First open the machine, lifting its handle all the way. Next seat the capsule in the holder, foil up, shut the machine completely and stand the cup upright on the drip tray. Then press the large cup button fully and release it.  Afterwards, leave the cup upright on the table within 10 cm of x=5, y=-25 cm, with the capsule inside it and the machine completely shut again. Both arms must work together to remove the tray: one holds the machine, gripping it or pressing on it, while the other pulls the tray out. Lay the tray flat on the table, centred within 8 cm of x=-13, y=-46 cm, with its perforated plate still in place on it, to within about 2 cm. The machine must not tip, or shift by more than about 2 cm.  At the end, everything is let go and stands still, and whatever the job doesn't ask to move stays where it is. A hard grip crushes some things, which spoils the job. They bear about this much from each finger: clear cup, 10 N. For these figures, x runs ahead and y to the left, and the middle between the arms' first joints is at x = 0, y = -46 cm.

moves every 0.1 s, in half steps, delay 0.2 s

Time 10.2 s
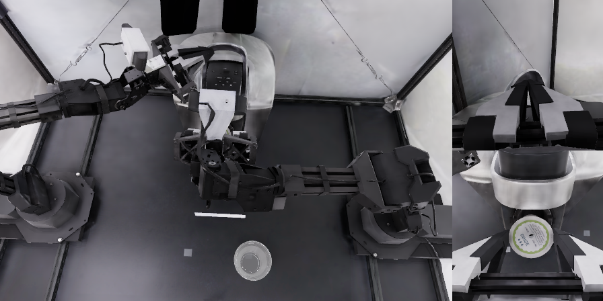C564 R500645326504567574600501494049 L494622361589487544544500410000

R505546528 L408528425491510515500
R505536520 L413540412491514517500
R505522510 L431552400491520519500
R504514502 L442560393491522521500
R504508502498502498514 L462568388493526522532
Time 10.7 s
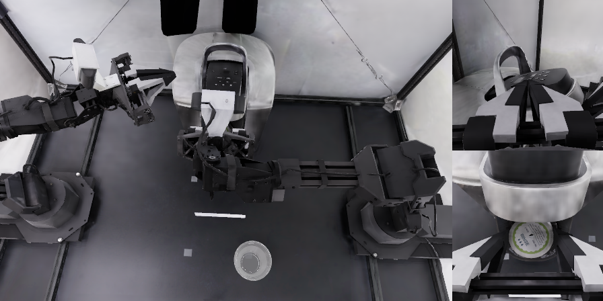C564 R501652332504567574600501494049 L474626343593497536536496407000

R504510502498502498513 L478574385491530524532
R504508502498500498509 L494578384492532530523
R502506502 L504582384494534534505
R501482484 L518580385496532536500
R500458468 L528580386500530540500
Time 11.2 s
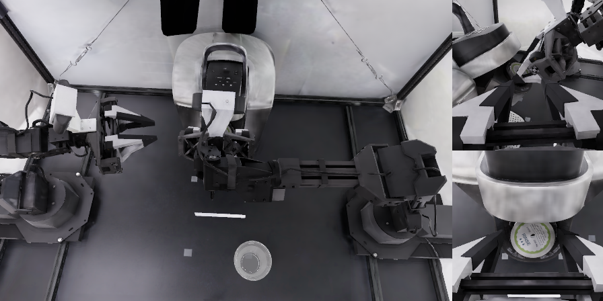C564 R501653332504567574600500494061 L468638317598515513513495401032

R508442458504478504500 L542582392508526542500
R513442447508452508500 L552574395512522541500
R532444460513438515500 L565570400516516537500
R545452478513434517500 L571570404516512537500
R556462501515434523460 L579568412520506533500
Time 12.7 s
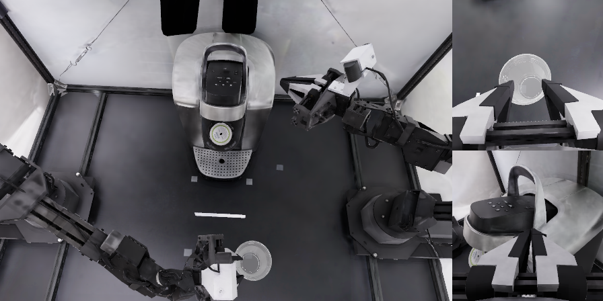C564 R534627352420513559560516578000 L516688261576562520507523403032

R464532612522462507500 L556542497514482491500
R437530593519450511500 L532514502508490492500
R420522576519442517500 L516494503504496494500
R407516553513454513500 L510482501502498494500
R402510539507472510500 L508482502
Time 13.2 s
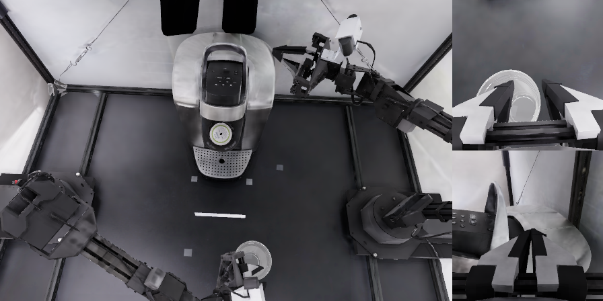C564 R528630372407498537537503593000 L525699259574558533518530406032

R409502527500488506500 L506482502
R417502518498494504500 L506482502
R447500511 L504484502
R473504511 L502490500
R485506511 L502490500
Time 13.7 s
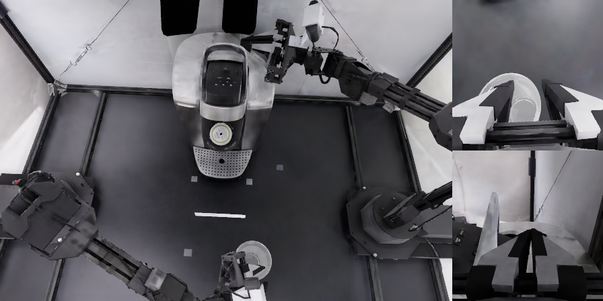C564 R511630378402493521521499598000 L526698260575557534519531407032

R486504509 L500492500
R488504509 L500494500
R488506507 L500496500
R490504503 L500496498
R492502500 L500496500
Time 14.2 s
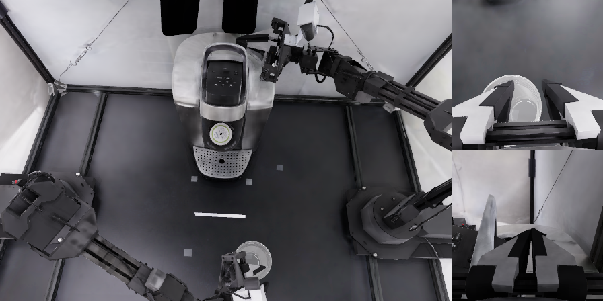C564 R510631379403492521521500598000 L526698260575556534519531407032

R496500500 L500494500
hold
L500496502
hold
L500494500
hold
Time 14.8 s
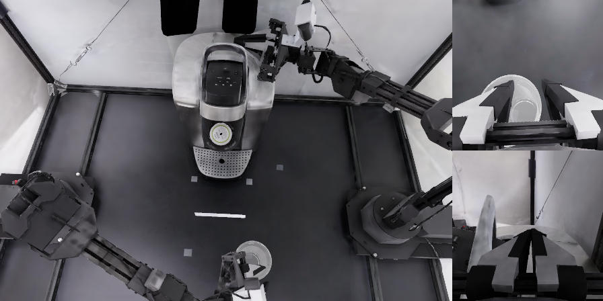C564 R509631379403492521521500598000 L526697259575556534519530407032

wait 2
L500516500
L502534498
L500550498
L498568498
L496568502504500506500
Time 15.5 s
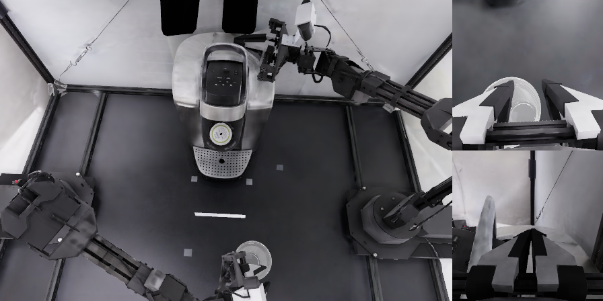C564 R509631379403492521521500598000 L527698259577555533521528406032

L494562500504502506500
L492548502504502506500
L492538500504502506500
L492534502504502506500
L492532504504500506500
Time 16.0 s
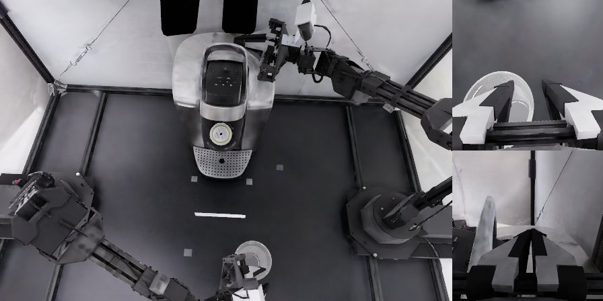C564 R509631379403492521521500598000 L527703259577555533520528406032

L492532504504500506500
L492532504504500506500
L494522502
L496514502
L498506500
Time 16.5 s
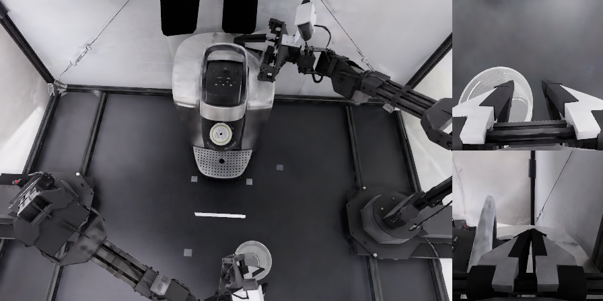C564 R509631379403492521521500598000 L527706259576556534520529407032

hold
hold
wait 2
R499492480498496500500 L500500500500500500476
R498484460498492500500 L500500498500502500476
R497472438500490500500 L500500500500500500487
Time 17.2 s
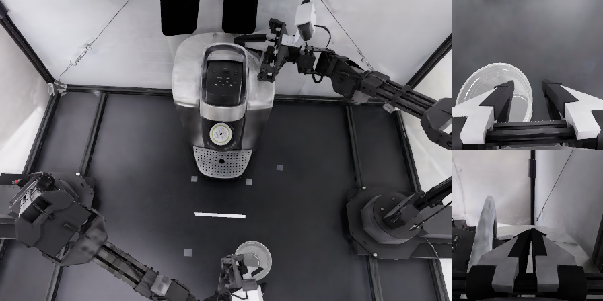C564 R509631379402492521521501598000 L526707259576556534520530407026

R494466420502488500500
R493468404500488496500
R486470381499486490500
R481486365499484486500 L500486498
R478502359499484484500 L500470500
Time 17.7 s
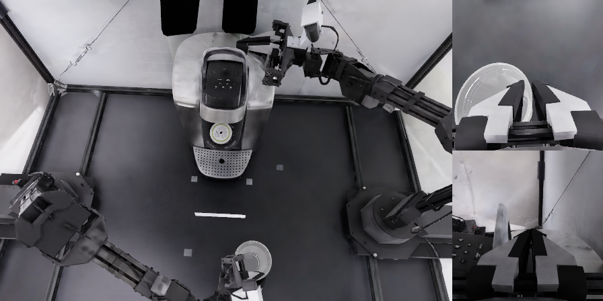C564 R510625367402495517517501599000 L526707259576556534520530407008

R481528367499486482500 L494450506500496500500
R487546374497488480500 L492428508498492498500
R490564390497490480500 L479420523498480496500
R493574404499492482500 L468424534498470494500
R494578428497494482500 L458446542498464496500
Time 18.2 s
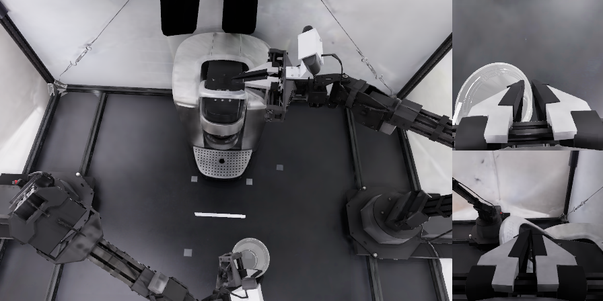C564 R506628342401506509509501600000 L524701262572557539524532408008

R497576444497498484500 L452464547498462496500
R500572460497500486500 L451478553498462498500
R500568468497500488500 L449482559500460498500
R501562476499502490500 L454482573500464498500
R501560482497502490500 L459486588500464498500
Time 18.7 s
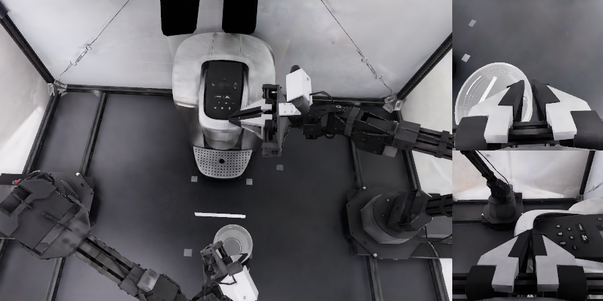C564 R505639331401514507507500600000 L515696270561556556547531418008

R501558486495502490500 L475486601500474498500
R501558488495502488500 L488490615500482498500
R502548492497502490500 L500490614500490498500
R502536494498500492500 L506492612
R502536494498500492500 L508492606
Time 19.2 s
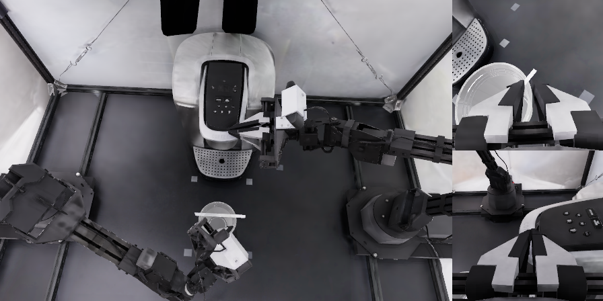C564 R505646329402517509509500600000 L508696288549556567562531428008

R502536492498498492500 L508496606
R506514496500506494500 L508494606
R510492495506512496500 L508496606
R510482495505522488500 L507494602
R510472499507530482500 L505496598
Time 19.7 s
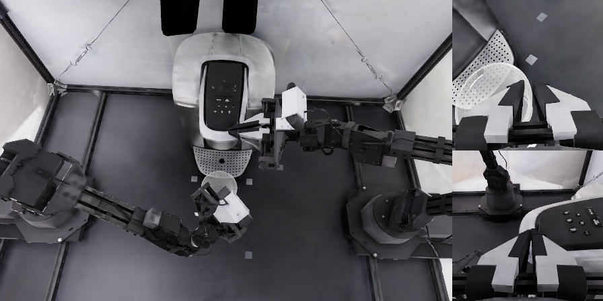C564 R506646328403518513513498599000 L509697312548557567563530429008

R508464502505530478500 L504494584
R504460506501526478500 L504494574
R507460510490522468500 L503498554
R509460514482522463500 L500504540
R507468516472518457500 L499508524
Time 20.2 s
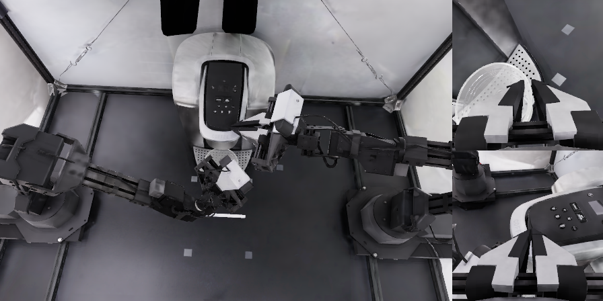C564 R508642331413536534533490594000 L510698328548557567564530429008

R503476520467512452500 L501510514
R503484524466502456500 L497512512
R506486530468498460500 L499510512
R503488522479498477500 L497508512
R501488510492500492500 L497506512
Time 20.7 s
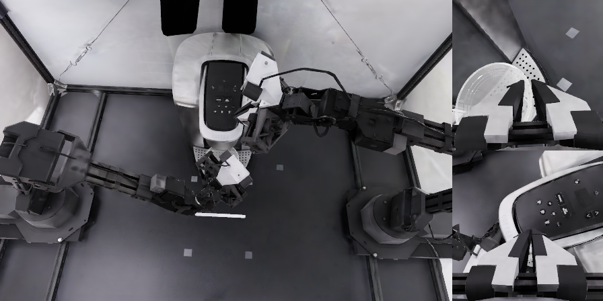C564 R509639335436572527537498593000 L511698329549556567563529428008

R498488504 L497508512
R496488504 L497508512
R496486504 L497506510
R498486502 L498502506
R498490502
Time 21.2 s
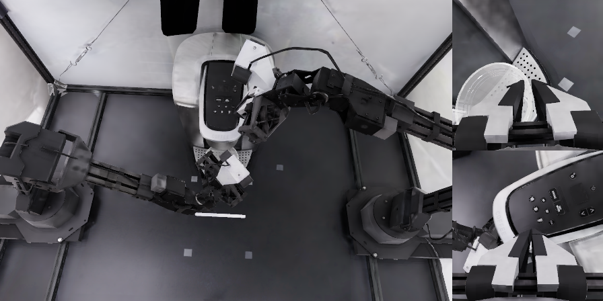C564 R509639336439575524537501593000 L510699330548556567563530429008

R500494502
R500496502
hold
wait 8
R484502507 L500500500500500500518
R465504514 L500500502500500500518
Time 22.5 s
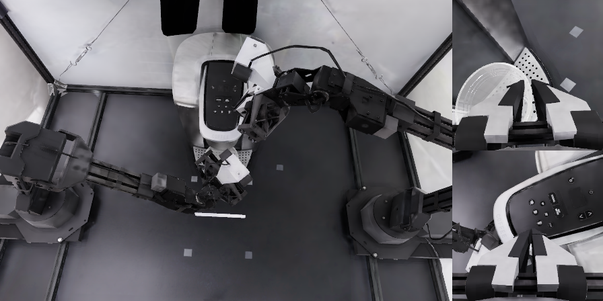C564 R509638336438575524537501593000 L510699331548556567564530429008

R441514523 L502500500500500500511
R427516526
R445528521
R465532512
R484530505
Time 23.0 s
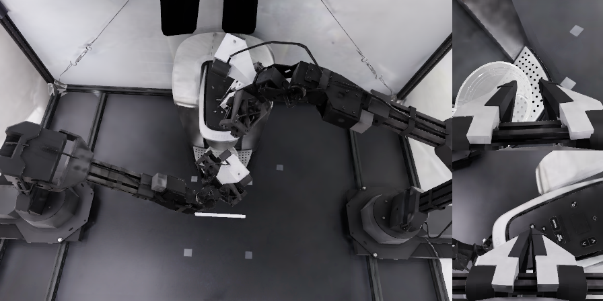C564 R499640340438575525537500593000 L510700331548556567564530429025

R494528504
R498524500
R502522500
R502518500
R502516500
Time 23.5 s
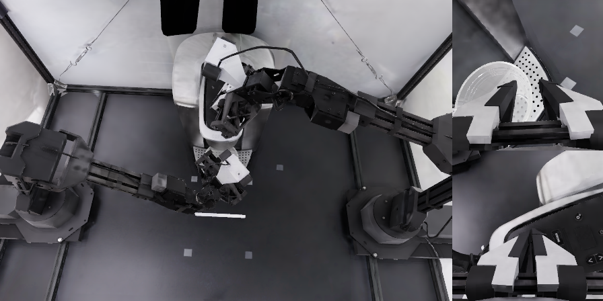C564 R497643341437573525537500593000 L510700331548556567564530429025

R502516500
R502514498
R500512498
R500510500
R500510500
R502508500
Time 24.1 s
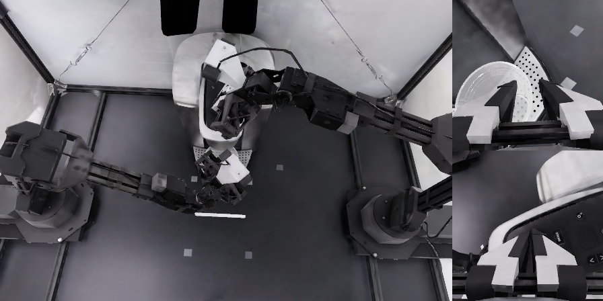C564 R497644341437574525537500593000 L510700331548556567564530429025

R500508500
R500504500
R502506500
R502506500
R500506500
R500504500
R500504500
R500506498
R500506500
R500506500
R502504500
R500504498
R500506498
R500504500
R500504500
R500506498
R504490498
R508472498
R524462493
R533452488
R543452484 L500500500500500500483
R551454477502498508500 L500500500500500500483
R543468472505496518500 L498502500500500500491
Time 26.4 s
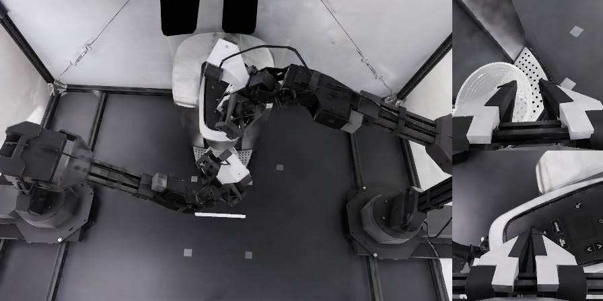C564 R500642339440577524537500593000 L510699331548556567564530429021

R532472468509494528500
R522474467512492535500 L497488488
R518478461512490539500 L493478474
R516484459512490539500 L483478441
R516488459512492539500 L477478407
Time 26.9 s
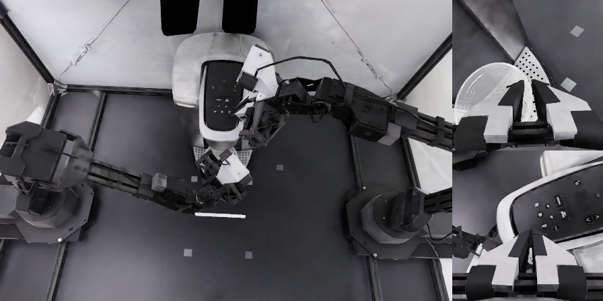C564 R509640333428565525534501594000 L510699331547557568565531430009

R516492459512492537500 L462482380
R516496461512492537500 L445488371500500498500
R512500465510492536500 L409496403500494500500
R512504465508492536500 L380504436500488500500
R508510470508492532500 L365508483500482500500
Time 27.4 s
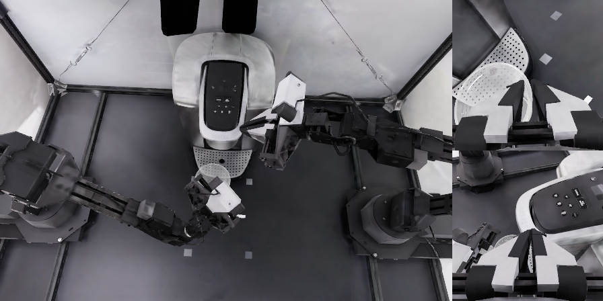C564 R512642326414544525528501596000 L503697311547556568565530430009

R506514472508494532500 L356514512500478502500
R503518478506496530500 L357516526500480502500
R501518480505496528500 L359516528502480502500
R499522484507496526500 L373520523502484504500
R495528488507496524500 L385524520502486506500
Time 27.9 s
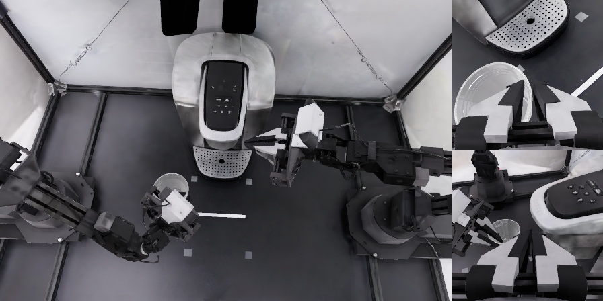C564 R515648321405522523524501597000 L472699309536556574577528442009

R490530493505498522500 L423534514502492504500
R488530499505500522500 L454542508502496504500
R486528503505502520500 L476540503504500506500
R486524505505502518500 L484536503504502506500
R490510503503500512500 L488524501504502506500
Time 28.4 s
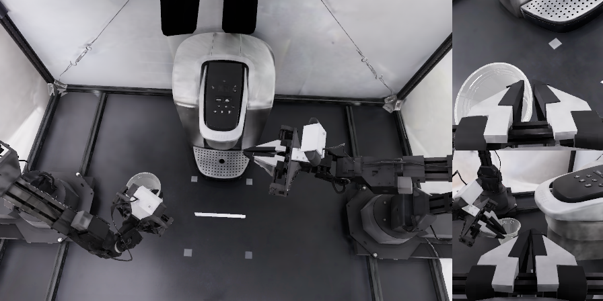C564 R513656320403506524524501597000 L458704312530557577581527448009

R492502498502500506500 L488516503504502506500
R496498500 L488510503504502506500
R498496498 L490508501
R498496498 L488510501
R496492496 L488508503
